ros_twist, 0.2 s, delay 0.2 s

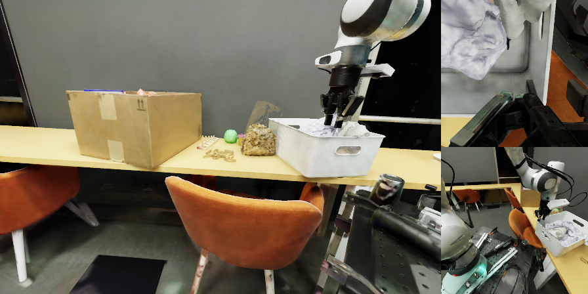R 458 -251 205, 0 0 -100, -79 61 0, 39. Camera 348 417 292, 63 -71 -31, -74 -68 5

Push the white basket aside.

twist: {linear: {x: -0.022, y: -0.021, z: -0.115}, angular: {x: 0.00, y: 0.00, z: 0.00}}
gripper: {position: 0.040}
